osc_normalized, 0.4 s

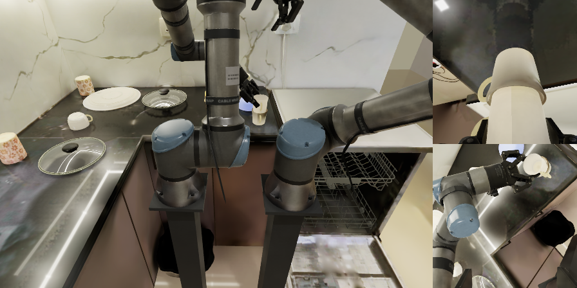R 251 -76 457, 33 42 -85, -59 -61 -53, 87. L 449 -105 99, -26 -65 -71, 94 -35 -1, 62. Camera -560 5 579, 82 7 -57, 7 -100 -3

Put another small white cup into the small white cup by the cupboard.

[0.000, 0.000, 0.000, 0.000, 0.000, 0.000, -1.00, -0.002, 0.005, -0.026, 0.000, 0.000, 0.000, 0.49]
